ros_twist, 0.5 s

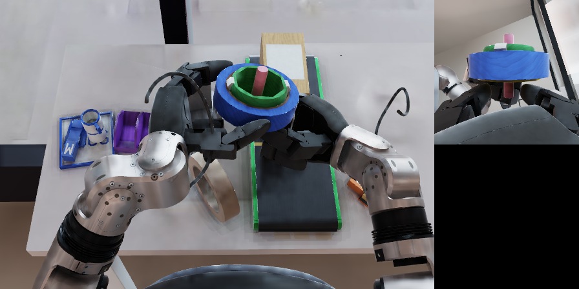R 317 -32 195, -22 86 46, 91 35 -22, 36, tips -12 54 128, -13 99 125, -47 34 57. L 325 -11 242, 41 -87 27, 91 36 -23, 91, tips 35 24 119, 36 130 126, 51 33 44. Camera -14 10 694, 51 1 -86, 3 -100 0

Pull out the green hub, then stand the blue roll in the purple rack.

right_twist: {linear: {x: -0.001, y: 0.005, z: 0.007}, angular: {x: 0.01, y: -0.01, z: -0.01}}
right_gripper: {position: 0.033}
right_thumb: {thumb_x: 0.000, thumb_y: 0.000, thumb_z: 0.000}
right_index: {index_x: 0.000, index_y: 0.000, index_z: 0.000}
right_middle: {middle_x: 0.000, middle_y: 0.000, middle_z: 0.000}
left_twist: {linear: {x: 0.000, y: 0.000, z: 0.000}, angular: {x: 0.00, y: 0.00, z: 0.00}}
left_gripper: {position: 0.049}
left_thumb: {thumb_x: 0.000, thumb_y: 0.000, thumb_z: 0.000}
left_index: {index_x: 0.000, index_y: 0.000, index_z: 0.000}
left_middle: {middle_x: 0.000, middle_y: 0.000, middle_z: 0.000}
